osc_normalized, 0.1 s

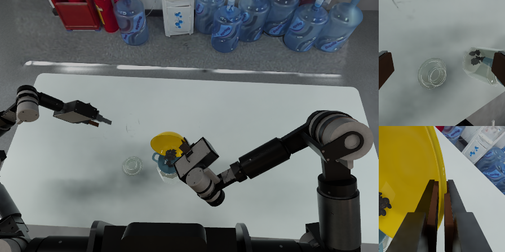R 394 -29 288, 79 31 -54, 56 -72 41, 3. L 489 314 237, 6 -56 -83, -14 -83 55, 74. Camera 30 -46 1162, 44 0 -90, 2 -100 1

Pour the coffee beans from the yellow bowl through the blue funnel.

[-0.006, 0.001, 0.004, 0.004, -0.021, -0.008, 1.00, 0.000, 0.000, 0.000, 0.000, 0.000, 0.000, -1.00]
